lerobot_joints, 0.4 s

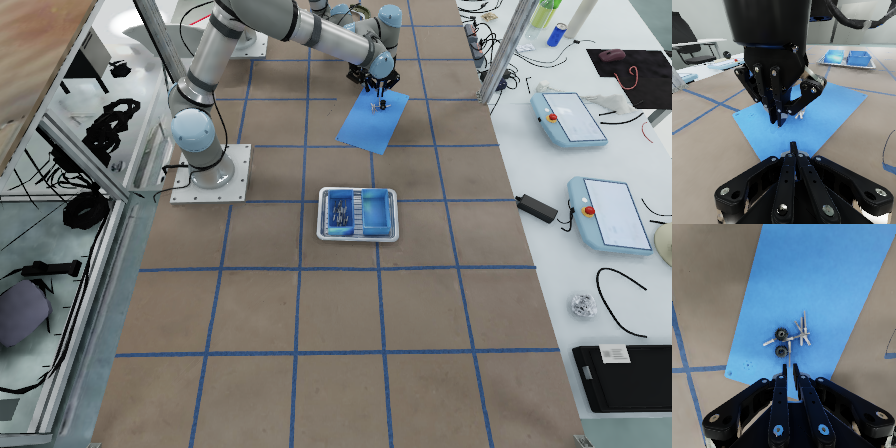R joints 111 -53 85 -124 -90 115, 602 0 30, 0 0 -100, -100 7 0, 13. L joints -90 -131 -125 19 41 50, 554 42 16, 36 -75 -56, -90 -43 0, 0. Camera 419 -1112 993, 0 48 -88, 100 -1 0
{"right_j1.pos": 111.0, "right_j2.pos": -52.8, "right_j3.pos": 85.0, "right_j4.pos": -123.8, "right_j5.pos": -90.0, "right_j6.pos": 114.9, "right_grip.pos": 15, "left_j1.pos": -89.9, "left_j2.pos": -131.0, "left_j3.pos": -125.1, "left_j4.pos": 18.6, "left_j5.pos": 41.1, "left_j6.pos": 49.7, "left_grip.pos": 0}

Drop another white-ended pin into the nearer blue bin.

{"right_j1.pos": 110.9, "right_j2.pos": -52.0, "right_j3.pos": 85.2, "right_j4.pos": -124.5, "right_j5.pos": -90.0, "right_j6.pos": 114.9, "right_grip.pos": 15, "left_j1.pos": -89.9, "left_j2.pos": -131.1, "left_j3.pos": -125.3, "left_j4.pos": 18.5, "left_j5.pos": 41.3, "left_j6.pos": 49.7, "left_grip.pos": 0}
